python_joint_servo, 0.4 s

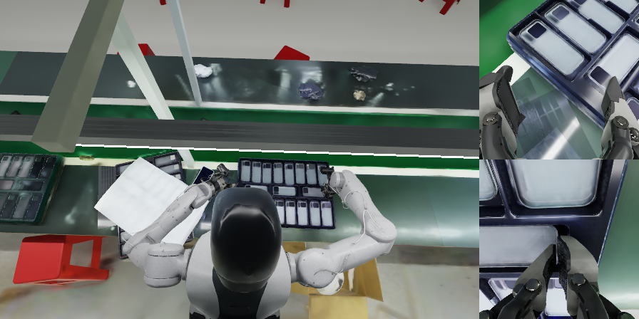R joints 4 -20 -29 -77 10 7 57, 373 -496 50, 0 0 -100, -2 -100 0, 1. L joints 73 -52 -51 -111 51 -6 -29, 414 46 148, 55 -68 -49, -75 -66 7, 79. Camera 54 9 1323, 37 0 -93, 3 -100 1
right.servo_j([0.078, -0.350, -0.514, -1.337, 0.167, 0.128, 0.986])
right.gripper.move(0.001)
left.servo_j([1.274, -0.902, -0.891, -1.931, 0.896, -0.113, -0.501])
left.gripper.move(0.079)

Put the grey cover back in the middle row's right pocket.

right.servo_j([0.072, -0.355, -0.515, -1.330, 0.169, 0.124, 0.982])
right.gripper.move(0.000)
left.gripper.move(0.080)
